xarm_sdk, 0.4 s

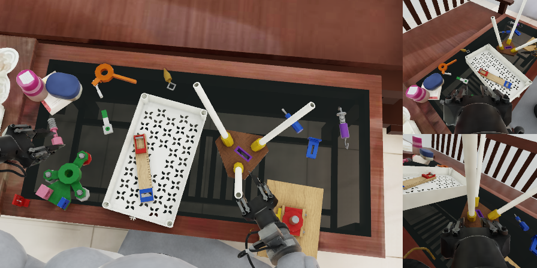R 370 -7 45, 59 65 -48, 80 -52 29, 40. L 228 401 240, 52 -24 -82, -43 -90 0, 34. Camera 120 -5 1193, 26 12 -96, 43 -90 0
right.set_servo_cartesian([370.2, -6.7, 44.6, 148.7, -55.8, 83.8])
right.set_gripper_position(390)
left.set_servo_cartesian([227.6, 401.3, 240.3, -179.7, -34.8, -25.6])
left.set_gripper_position(326)

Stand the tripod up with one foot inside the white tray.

right.set_servo_cartesian([383.3, 5.7, 34.1, 144.4, -56.5, 87.7])
right.set_gripper_position(399)
left.set_servo_cartesian([227.5, 401.4, 240.3, -179.7, -34.8, -25.6])
left.set_gripper_position(332)
